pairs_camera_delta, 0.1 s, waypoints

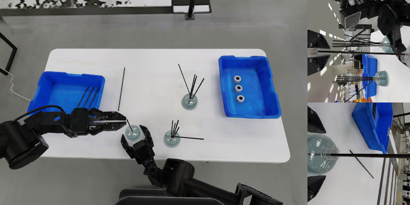R -99 128 855, -43 -57 70, 87 -46 17, 80. L -106 63 641, 98 -1 19, -8 -92 39, 11. Camera 856, -3 -39 -92

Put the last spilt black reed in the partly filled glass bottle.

R: position x=+0 y=+0 z=+0 rotation rx=-0.4 ry=+0.6 rz=-0.2 grip=-20 | L: position x=-15 y=-10 z=-18 rotation rx=-6.6 ry=+1.9 rz=-0.1
